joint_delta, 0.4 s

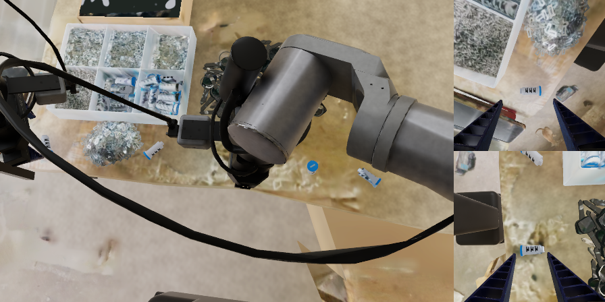R joints -70 -63 72 -114 -85 63 -115, 311 -111 26, -5 33 -94, 100 1 -5, 49. L joints -55 67 -51 -113 77 90 97, 317 242 46, -5 0 -100, -90 -42 4, 77. Camera 173 -202 715, 21 16 -97, 11 -98 -14

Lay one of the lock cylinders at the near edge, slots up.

R424579534515532603586501 L497502495500502496499499
